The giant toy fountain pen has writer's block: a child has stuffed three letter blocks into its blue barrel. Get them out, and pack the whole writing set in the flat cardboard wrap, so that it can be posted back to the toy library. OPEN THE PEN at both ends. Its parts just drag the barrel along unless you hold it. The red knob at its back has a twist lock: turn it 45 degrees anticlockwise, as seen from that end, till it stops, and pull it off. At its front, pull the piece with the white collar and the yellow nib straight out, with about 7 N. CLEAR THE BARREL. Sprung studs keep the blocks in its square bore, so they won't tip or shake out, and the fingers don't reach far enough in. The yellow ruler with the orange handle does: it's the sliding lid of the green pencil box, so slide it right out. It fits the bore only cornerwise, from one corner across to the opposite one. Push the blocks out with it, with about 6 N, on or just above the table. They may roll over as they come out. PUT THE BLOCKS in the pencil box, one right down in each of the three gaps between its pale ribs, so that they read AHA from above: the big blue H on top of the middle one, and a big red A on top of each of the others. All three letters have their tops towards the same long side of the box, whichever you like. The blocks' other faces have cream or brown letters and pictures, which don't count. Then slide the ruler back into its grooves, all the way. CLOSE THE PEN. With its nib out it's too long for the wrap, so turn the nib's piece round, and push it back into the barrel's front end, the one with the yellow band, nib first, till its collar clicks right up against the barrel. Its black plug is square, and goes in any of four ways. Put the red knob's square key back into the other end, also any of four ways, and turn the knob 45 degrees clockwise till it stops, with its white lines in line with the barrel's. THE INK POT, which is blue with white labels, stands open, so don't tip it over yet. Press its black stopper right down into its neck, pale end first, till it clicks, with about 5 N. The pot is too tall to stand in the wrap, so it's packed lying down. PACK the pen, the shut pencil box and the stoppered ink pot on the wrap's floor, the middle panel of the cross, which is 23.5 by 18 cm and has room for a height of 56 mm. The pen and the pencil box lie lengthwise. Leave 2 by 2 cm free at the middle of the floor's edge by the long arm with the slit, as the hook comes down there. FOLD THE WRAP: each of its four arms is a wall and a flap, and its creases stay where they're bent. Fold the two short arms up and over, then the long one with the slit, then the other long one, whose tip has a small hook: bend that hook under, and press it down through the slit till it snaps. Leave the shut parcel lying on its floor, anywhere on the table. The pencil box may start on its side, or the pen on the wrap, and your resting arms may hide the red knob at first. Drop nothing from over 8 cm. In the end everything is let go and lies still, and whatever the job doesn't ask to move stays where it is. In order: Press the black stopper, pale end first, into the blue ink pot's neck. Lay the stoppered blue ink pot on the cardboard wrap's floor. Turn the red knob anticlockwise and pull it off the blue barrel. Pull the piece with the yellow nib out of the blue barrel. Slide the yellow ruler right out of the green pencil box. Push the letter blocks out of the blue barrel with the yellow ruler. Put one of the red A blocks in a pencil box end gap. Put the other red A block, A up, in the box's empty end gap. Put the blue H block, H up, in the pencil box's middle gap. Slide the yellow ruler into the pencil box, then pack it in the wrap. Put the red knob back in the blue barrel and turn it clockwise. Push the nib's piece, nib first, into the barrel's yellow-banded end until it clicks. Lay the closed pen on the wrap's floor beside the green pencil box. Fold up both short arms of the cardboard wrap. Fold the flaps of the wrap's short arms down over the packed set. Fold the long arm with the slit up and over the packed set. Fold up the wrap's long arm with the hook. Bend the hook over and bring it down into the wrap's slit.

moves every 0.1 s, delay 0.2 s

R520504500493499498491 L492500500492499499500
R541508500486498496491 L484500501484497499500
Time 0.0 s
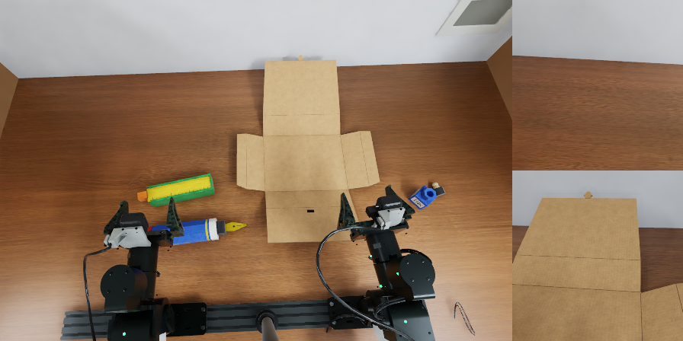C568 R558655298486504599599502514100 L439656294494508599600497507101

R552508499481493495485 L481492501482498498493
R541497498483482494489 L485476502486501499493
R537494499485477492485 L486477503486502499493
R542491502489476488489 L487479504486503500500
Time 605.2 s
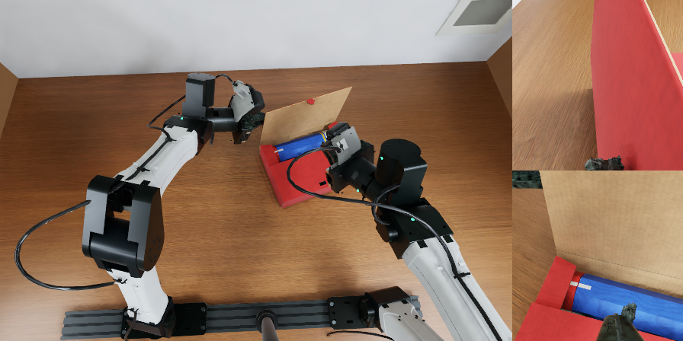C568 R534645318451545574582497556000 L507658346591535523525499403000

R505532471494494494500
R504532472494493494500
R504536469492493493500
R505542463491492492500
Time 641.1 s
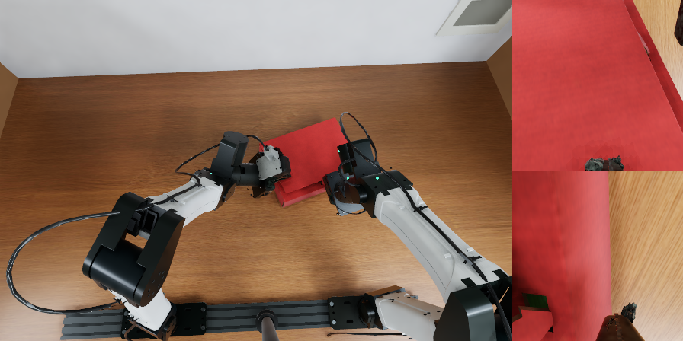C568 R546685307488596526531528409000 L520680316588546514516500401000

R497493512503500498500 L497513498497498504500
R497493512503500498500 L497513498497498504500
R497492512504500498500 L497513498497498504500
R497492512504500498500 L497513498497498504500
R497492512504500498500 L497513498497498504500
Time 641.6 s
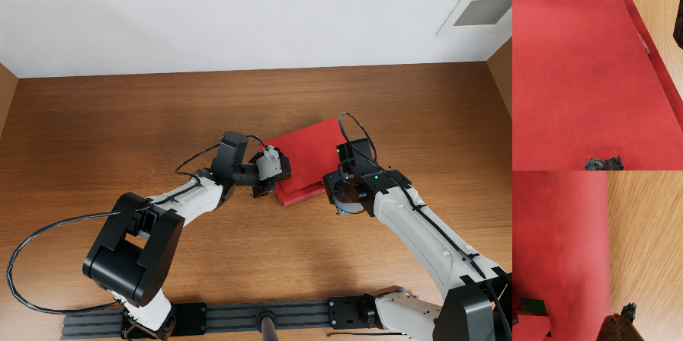C568 R546685307488596526531528409000 L520680316588546514516500401000

R497492512503500498500 L497513498497498504500
R497492512503500498500 L497513498497498504500
R498494509503500498500 L497513498497498504500
R499497506 L497513498497498504500
R499497506 L497513498497498504500
R499497506 L497513498497498504500
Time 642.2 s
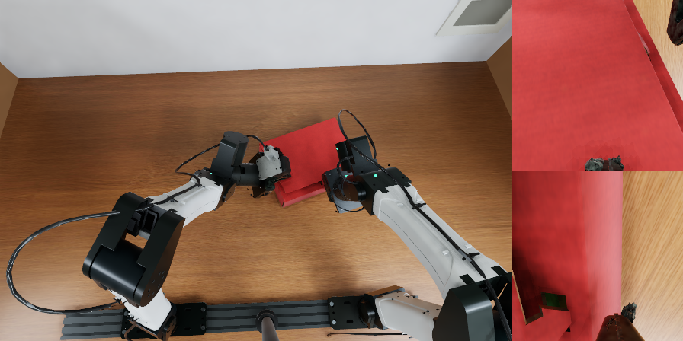C568 R546684308489596527531530410000 L520680316588546514516500401000

R499497506 L497513498497498504500
R499497506 L497513498497498504500
R499497506 L497513498497498504500
R499497506 L497513498497498504500
R499497505 L497513498497498504500
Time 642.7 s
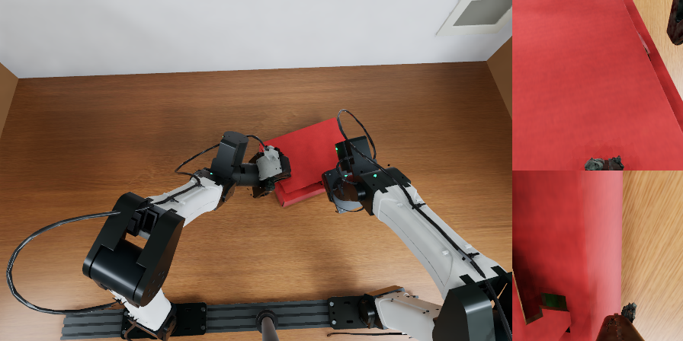C568 R546684309490596528532530410000 L520680316588546514516500401000

R499498503 L497513498497498504500
R499499502 L497513498497498504500
L497513498497498504500
L497513498497498504500
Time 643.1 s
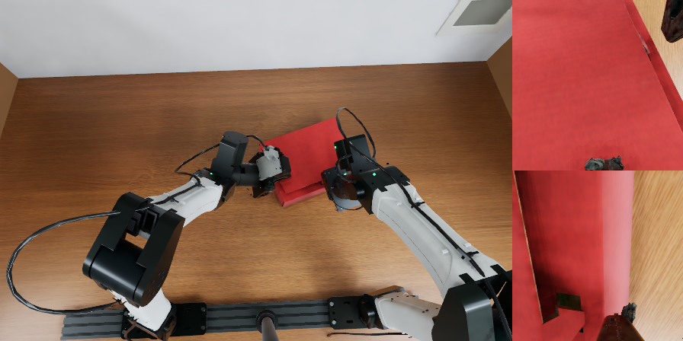C568 R546683309491595529532530410000 L520680316588546514516500401000

R499499503 L497513498497498504500
R498499504 L497513498497498504500
R498500505 L497513498497498504500
R498500505 L497513498497498504500
R498500505 L497513498497498504500
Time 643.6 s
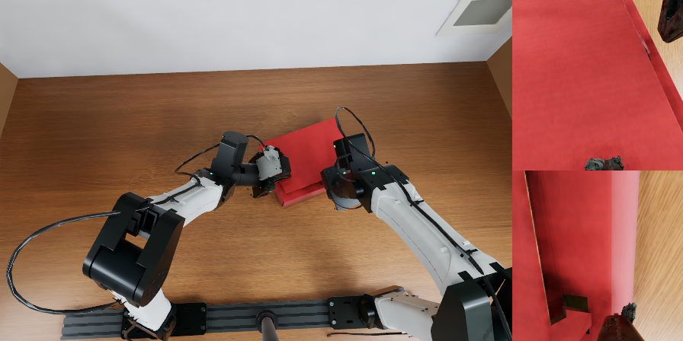C568 R545683310491595529532530410000 L520680316588546514516500401000

R498500506 L497513498497498504500
R498500506 L497513498497498504500
R498501505 L497513498497498504500
R498500503 L497513498497498504500
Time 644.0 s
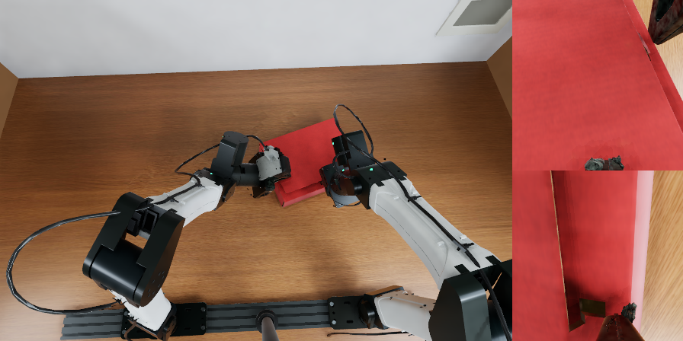C568 R545683312491595529532530410000 L520680316588546514516500401000

R499500502 L497513498497498504500
R499500502 L497513498497498504500
R499500502 L497513498497498504500
R499500502 L497513498497498504500
L497513498497498504500
L497513498497498504500
L497513498497498504500
L497513498497498504500
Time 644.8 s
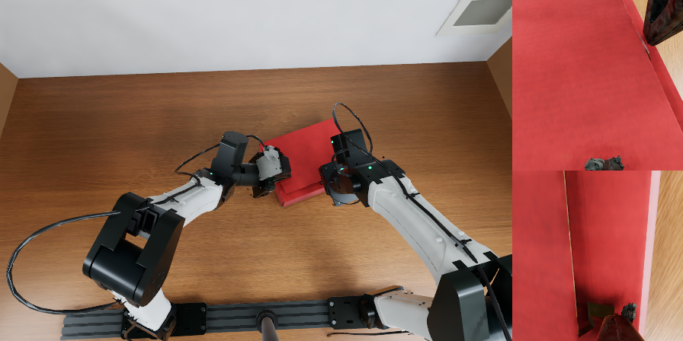C568 R545684313491595529533530410000 L520680316588546514516500401000

L497513498497498504500
L497513498497498504500
L497513498497498504500
L497513498497498504500
L496516497496498505500
L495520495495498505500
L494521495494497506500
L493523494494497507500
L493524494494497507500
L493525494493497507500
R500498498 L493525494493497507500
R501497496 L493525494493497507500
R502496493 L493525494493497507500
R503495491 L493525494493497507500
R504493489 L493523494494497506500
R504492487 L494521495495497506500
R504494487 L495519496495498505500
R505499486 L496511497497498503500
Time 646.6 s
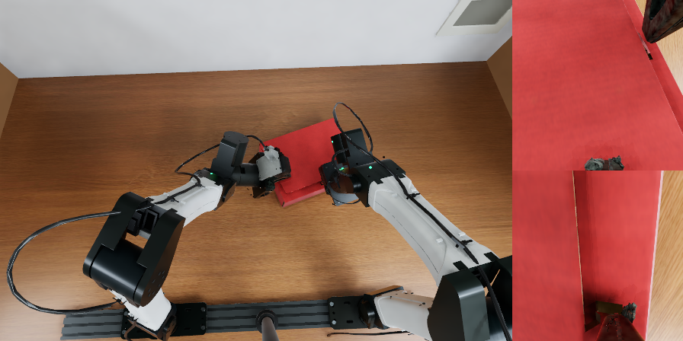C568 R545682313490595530532532411000 L520681316587547514516499401000

R505501486 L497508499498499503500
R505502485497500500500 L497508498498499503500
R505502486497500500500 L497508498498499503500
R504502486497500500500 L497508499498498503500
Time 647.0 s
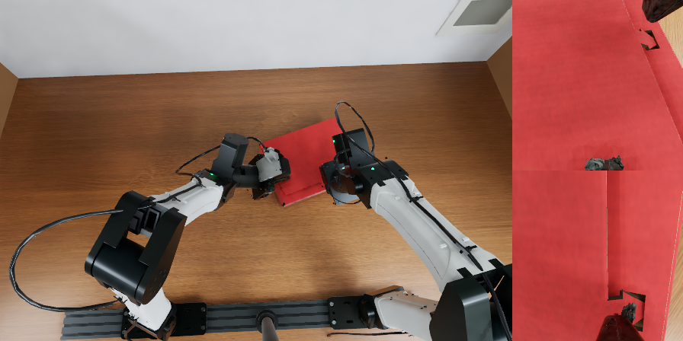C568 R545681313490594531531533411000 L520682315587547514516498401000

R504502485497500500500 L497508499498498503500
R504502485497500500500 L497508498498499503500
R504502486497500500500 L497508498498499503500
R505502486497500500500 L497508499498498503500
R505502486497500500500 L497508498498498503500
R504502485497500500500 L497508498498499503500
R504502485497500500500 L497508498498499503500
R504502485497500500500 L497508499498498503500
R504502485497500500500 L497508498498498503500
R504502485497500500500 L497508498498499503500
R505497482 L497501499498498503500
R506491478498500500500 L496494501498498503500
R498495478506499503500 L493496515497497508500
R491503477512498505500 L490499531497497512500
R492510476508498504500 L491499532501497511500
R495514475506499503500 L491498544506497512500
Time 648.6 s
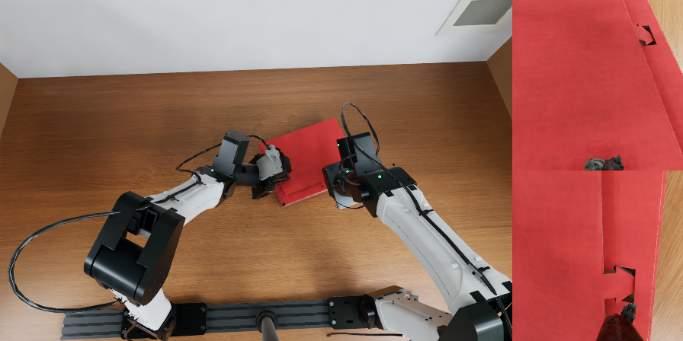C568 R544677310487590541531543415000 L519682315584554507516489402000

R496516477508499503500 L487497554507496516500
R496517474509499503500 L485496565509495518500
R498517476508500503500 L483498570511495518500
R499519478507501502500 L482498570512495517500
